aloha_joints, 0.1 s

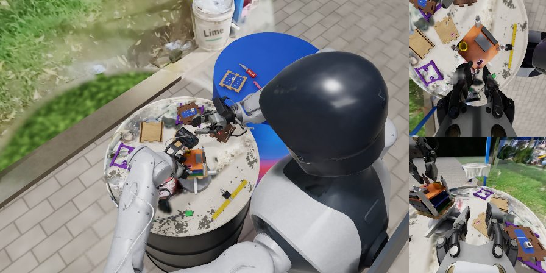R joints 6 -48 -48 -85 -15 -14 -50, 486 -71 127, 43 90 0, 90 -43 1, 36. L joints 17 -40 -23 -109 11 -31 -66, 383 82 162, 5 -51 -86, -100 -7 -1, 20. Camera -13 398 1192, 36 -37 -86, -72 -70 0
[0.291, -0.704, -0.403, -1.906, 0.195, -0.547, -1.145, 0.16, 0.105, -0.846, -0.830, -1.477, -0.259, -0.240, -0.873, 0.30]

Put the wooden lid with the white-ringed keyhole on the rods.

[0.267, -0.690, -0.416, -1.914, 0.152, -0.552, -1.170, 0.16, 0.174, -0.815, -0.844, -1.575, -0.178, -0.206, -0.710, 0.30]
